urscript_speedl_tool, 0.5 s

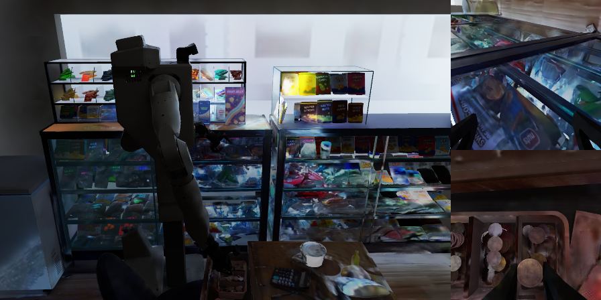R 21 1038 1248, 55 84 4, -5 8 -100, 24. L 0 740 2075, 75 66 11, -65 75 -8, 89. Camera 640, 0 34 94, 100 0 0

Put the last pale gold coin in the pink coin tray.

speedl(in_tool([-0.029, 0.017, 0.064, 0.00, 0.00, 0.00]), a=5) # right
rq_move(201) # right
speedl(in_tool([0.000, 0.000, 0.000, 0.00, 0.00, 0.00]), a=5) # left
rq_move(3) # left
